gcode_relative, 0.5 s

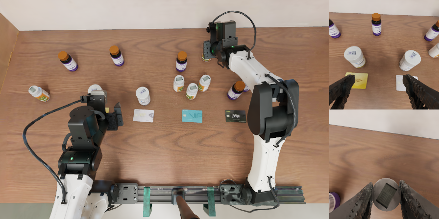R 600 -144 83, 68 13 -72, 18 -98 -1, 38. L 288 248 174, 81 0 -58, 0 -100 0, 70. Camera 63 39 788, 33 2 -94, 0 -100 -2

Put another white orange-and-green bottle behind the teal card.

T1 G91 G1 X-6.9 Y1.3 Z40.3 A-0.1 B0.2 C1.1 S0.0
T2 G91 G1 X0.0 Y0.0 Z0.0 A0.0 B0.0 C0.0 S69.7
